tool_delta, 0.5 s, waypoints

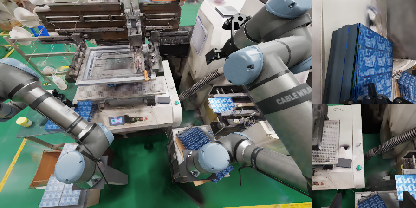R 291 369 486, -5 89 46, 100 0 10, 88. L -649 881 561, 77 61 19, 61 -79 7, 0. Camera 998, 2 83 56, 100 -2 0

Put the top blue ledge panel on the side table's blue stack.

L372524486472568456500
